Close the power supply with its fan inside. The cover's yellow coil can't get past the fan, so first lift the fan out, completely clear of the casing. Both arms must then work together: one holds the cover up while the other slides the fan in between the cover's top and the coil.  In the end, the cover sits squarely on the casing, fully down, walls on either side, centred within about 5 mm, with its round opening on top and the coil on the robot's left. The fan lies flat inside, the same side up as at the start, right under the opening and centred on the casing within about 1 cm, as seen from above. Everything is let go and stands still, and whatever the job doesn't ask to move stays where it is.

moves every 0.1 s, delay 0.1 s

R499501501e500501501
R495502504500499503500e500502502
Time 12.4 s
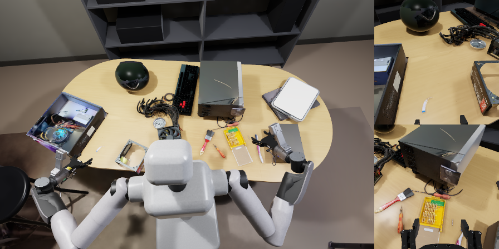C563 R583764368465559573590500543071e576756252 L342794353533558575591502458071e375742245

R490504507501498508500e501505505
R485507511502498512500e501508507
R480509515502497514500e500511510
R475510517501496517500e501513513
R471511520501496520500e502514516
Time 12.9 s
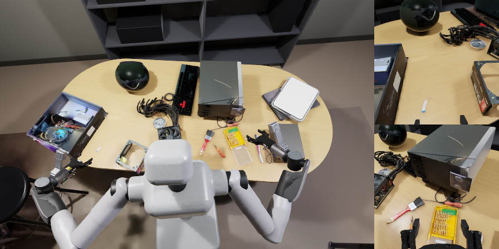C563 R574767373450548572586518547071e577760256 L342794353533558575591502458071e375742245

R467512522500495521500e502515518
R462512523499494523500e502516521
R458512525499494524500e502516523
R455513524497493525500e501516524
R452513523495492525500e502515527
